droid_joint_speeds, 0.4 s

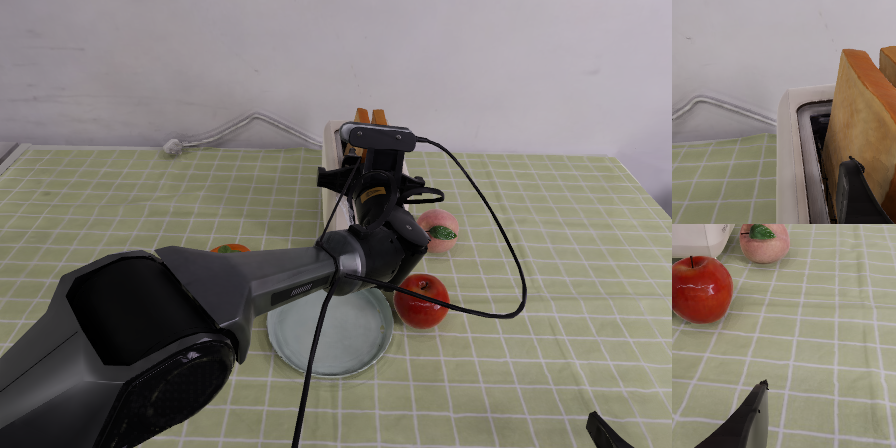R joints 2 -1 1 9 25 -11, 171 -279 131, 92 11 -37, 11 -99 0, 100. L joints -47 132 -102 -77 -51 68, 526 -22 191, 99 7 -15, 4 -99 -14, 27. Camera 10 31 532, 74 -2 -68, -1 -100 2

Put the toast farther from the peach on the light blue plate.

[0.00, 0.00, 0.00, 0.00, 0.00, 0.00, 0.00, 0.01, 0.03, -0.04, 0.00, 0.01, 0.00, 0.88]
